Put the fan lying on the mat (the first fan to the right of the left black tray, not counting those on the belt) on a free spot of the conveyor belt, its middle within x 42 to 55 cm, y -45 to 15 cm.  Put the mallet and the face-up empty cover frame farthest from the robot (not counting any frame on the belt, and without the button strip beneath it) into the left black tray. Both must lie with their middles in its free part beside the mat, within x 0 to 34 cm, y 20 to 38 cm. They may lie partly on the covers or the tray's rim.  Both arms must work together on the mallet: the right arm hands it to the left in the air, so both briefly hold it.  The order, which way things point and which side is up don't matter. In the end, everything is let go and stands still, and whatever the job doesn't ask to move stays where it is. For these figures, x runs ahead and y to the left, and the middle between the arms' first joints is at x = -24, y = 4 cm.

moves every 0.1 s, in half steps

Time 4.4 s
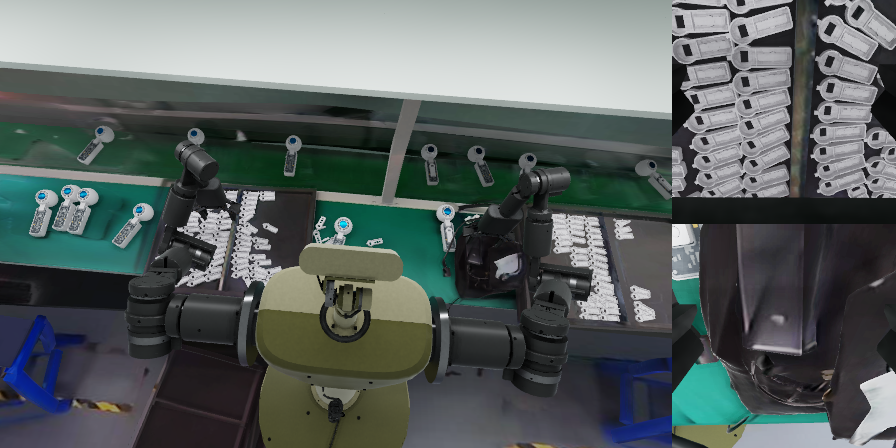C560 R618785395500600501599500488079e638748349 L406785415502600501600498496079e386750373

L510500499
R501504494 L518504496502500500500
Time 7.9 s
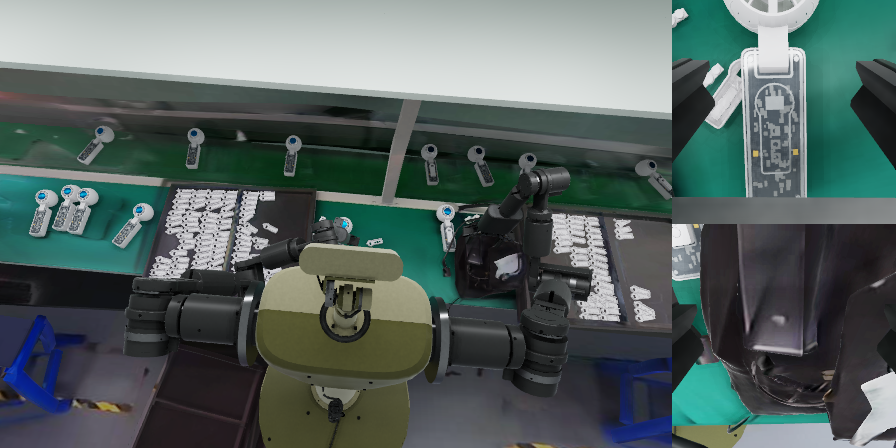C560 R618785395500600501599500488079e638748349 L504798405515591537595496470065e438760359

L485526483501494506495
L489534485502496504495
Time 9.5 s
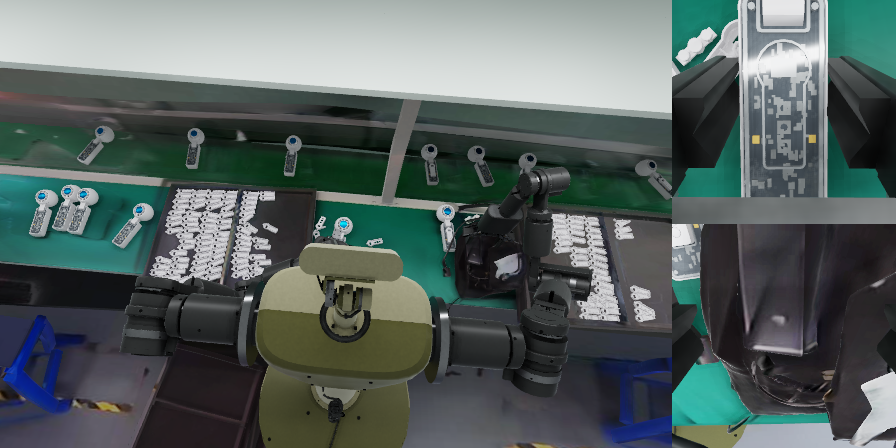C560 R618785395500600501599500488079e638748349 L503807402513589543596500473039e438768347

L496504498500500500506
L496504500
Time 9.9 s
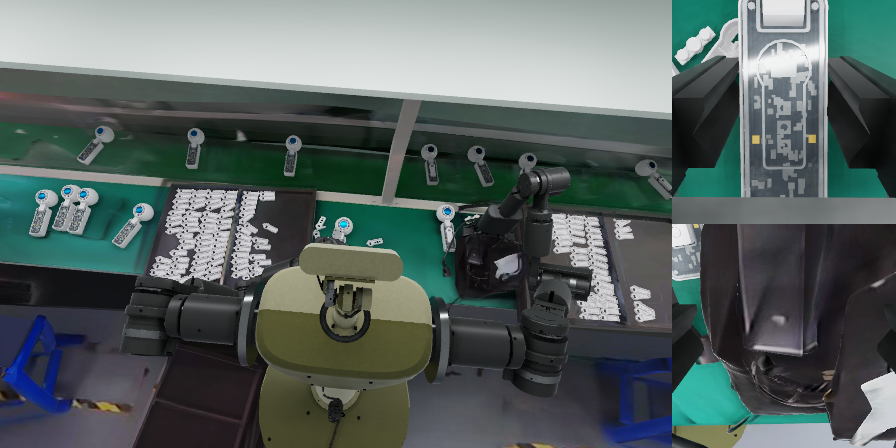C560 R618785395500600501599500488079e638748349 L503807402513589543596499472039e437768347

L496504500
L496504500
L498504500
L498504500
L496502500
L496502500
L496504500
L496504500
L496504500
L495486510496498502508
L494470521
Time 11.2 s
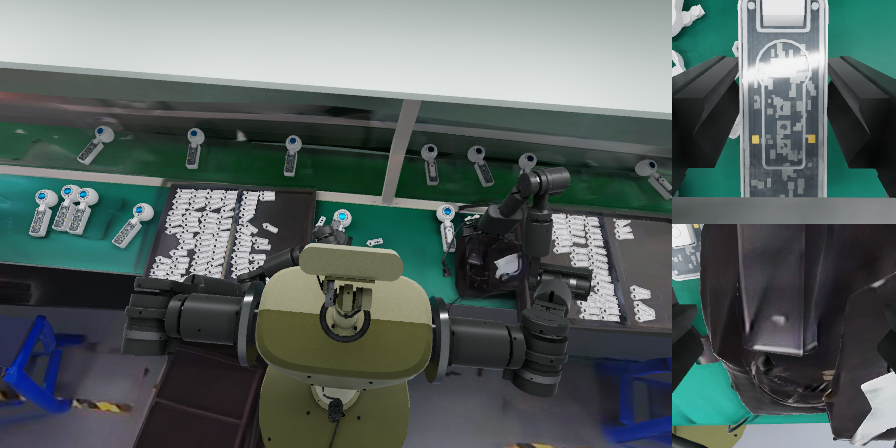C560 R618785395500600501599500488079e638748349 L501800410512590541596500472039e440763353

L484456596498502500500
L481464610500504500500e473446585
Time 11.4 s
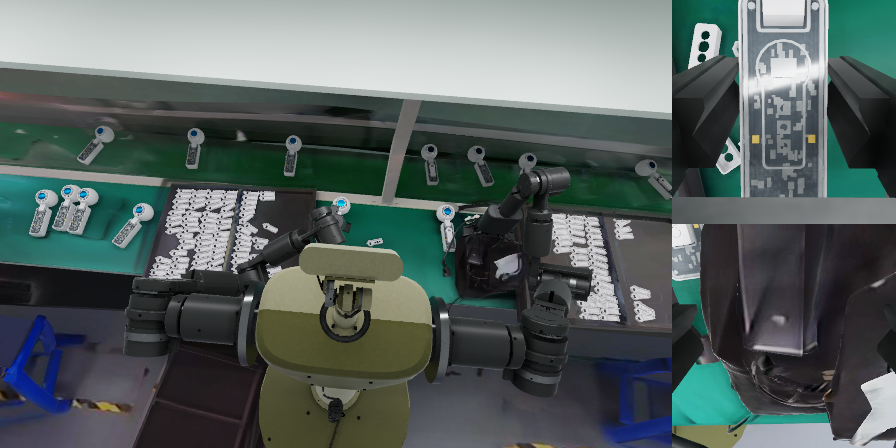C560 R618785395500600501599500488079e638748349 L500796420512591540596500470039e439758360

L476482616500506500500e453446586
L470496619502510500500
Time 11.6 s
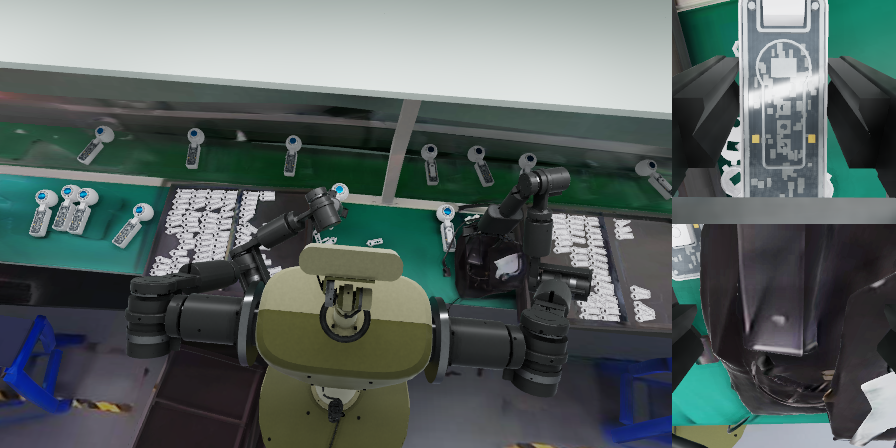C560 R618785395500600501599500488079e638748349 L497794433514591540594500467039e434752369

L470502619502510500500
L472502617500508500500e455440564
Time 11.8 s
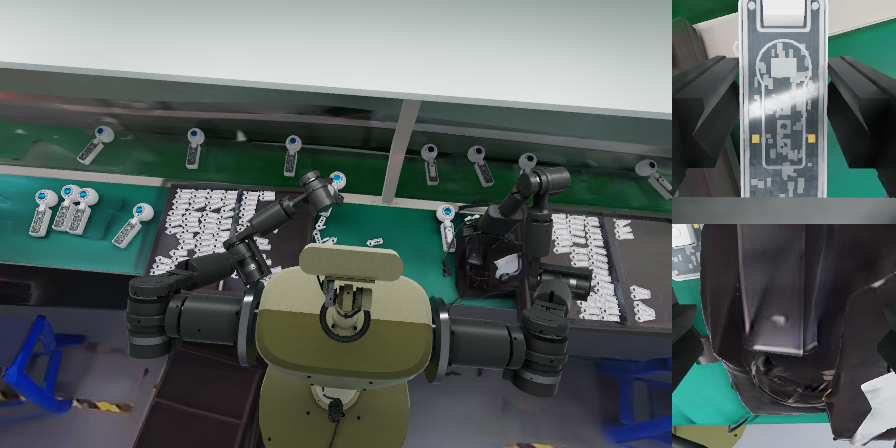C560 R618785395500600501599500488079e638748349 L494795446516590540593500463039e430747375

L472502617500508500500e457430564
L468502619502510500500
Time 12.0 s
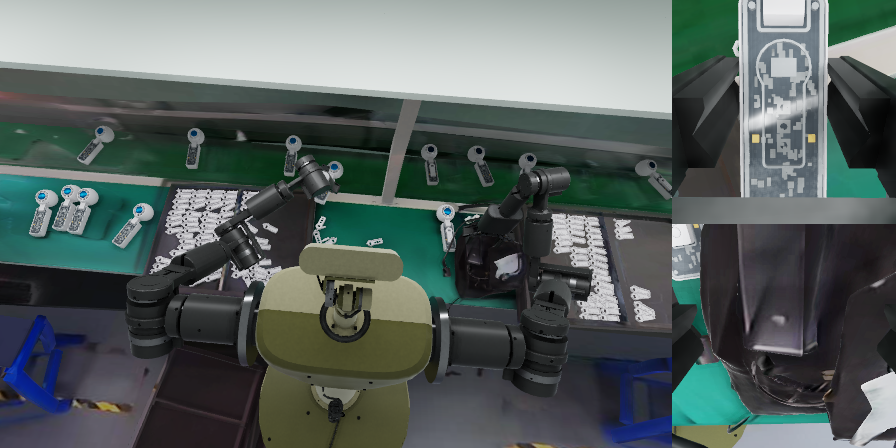C560 R618785395500600501599500488079e638748349 L491795459517590539591501459039e427739382

L470502615502510498500
L475502608500510498500
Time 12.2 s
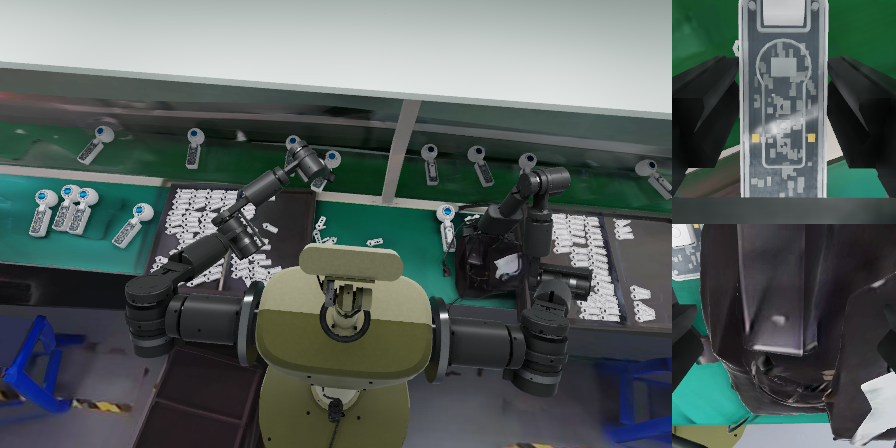C560 R618785395500600501599500488079e638748349 L488796471519590539589501455039e426732385

L485522580e514426527
L492542551500500498500e521446512
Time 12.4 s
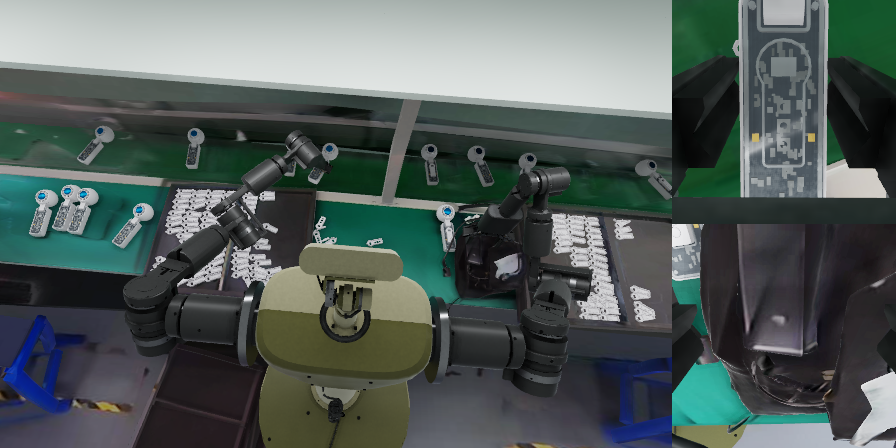C560 R618785395500600501599500488079e638748349 L486799479520590539589501454039e428724388

L498548526
L501548508
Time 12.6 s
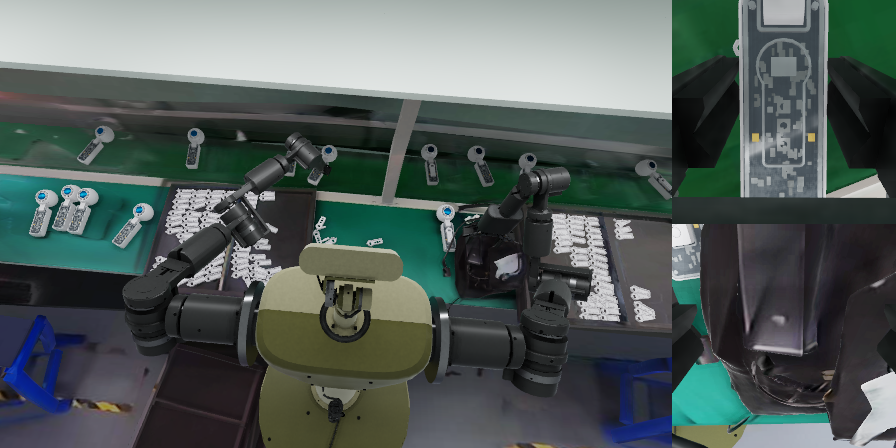C560 R618785395500600501599500488079e638748349 L486805481520590539589500454039e431722388

L502536502
L500528500
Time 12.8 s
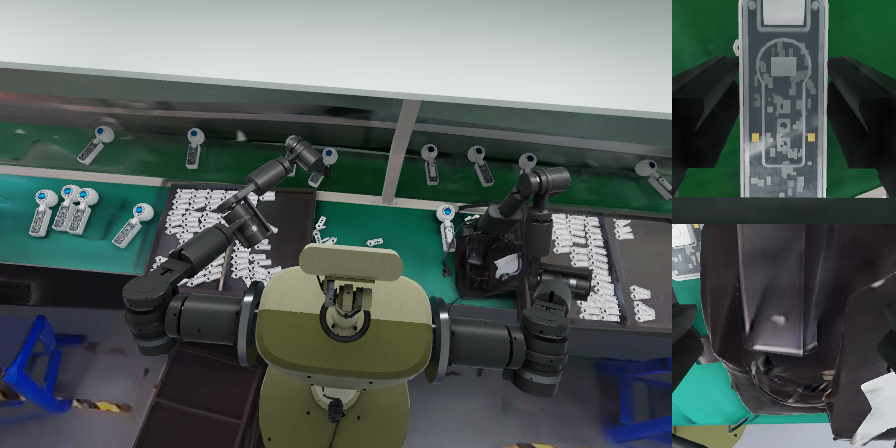C560 R618785395500600501599500488079e638748349 L486808482520590539589500454039e432722388

L500514500
hold
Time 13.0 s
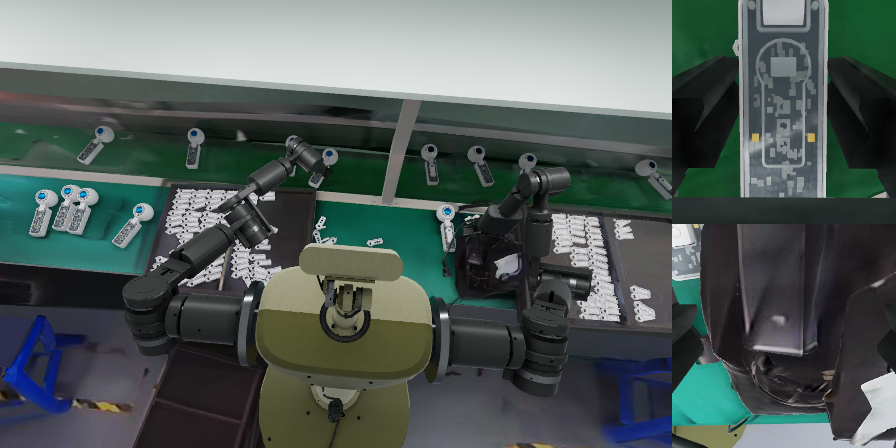C560 R618785395500600501599500488079e638748349 L486809482520590539589500454039e433721387

hold
L498504500
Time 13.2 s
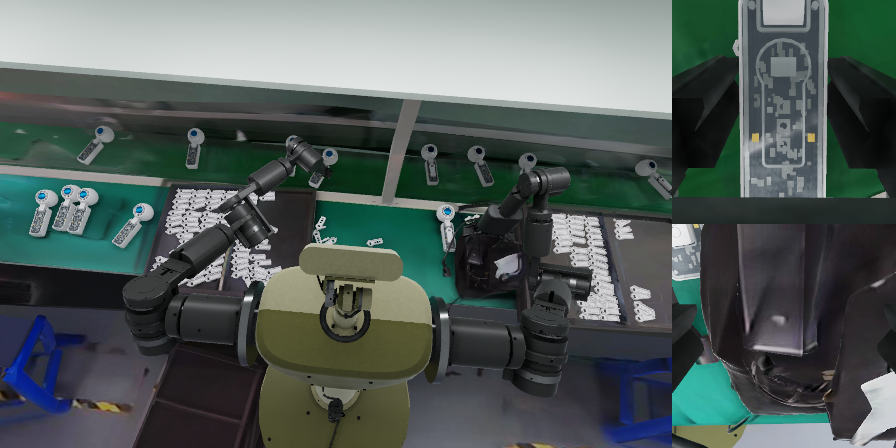C560 R618785395500600501599500488079e638748349 L486809482520590539589500454039e433721387

L498504500
hold
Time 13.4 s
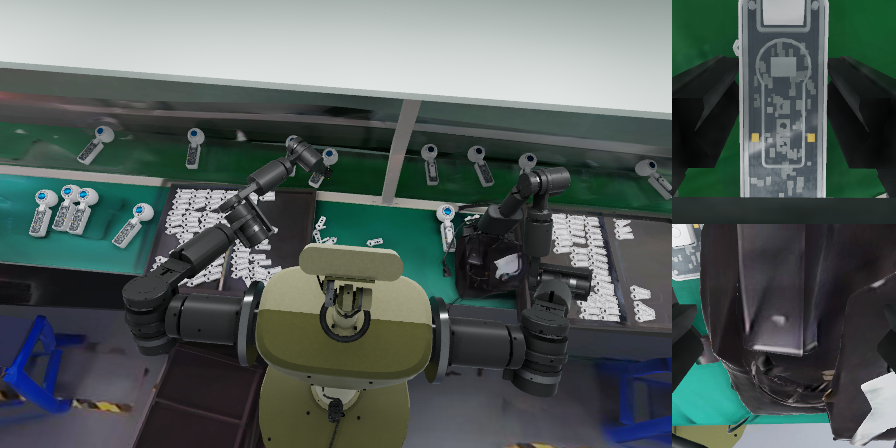C560 R618785395500600501599500488079e638748349 L486809482520590539589500454039e433721387

hold
hold
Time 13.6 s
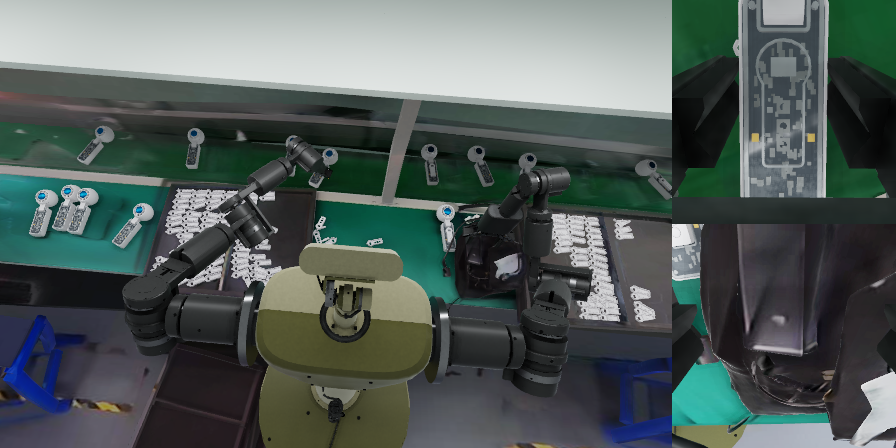C560 R618785395500600501599500488079e638748349 L486809482520590539589500454039e433721387

L498500498500500500520
L500500498500500500520
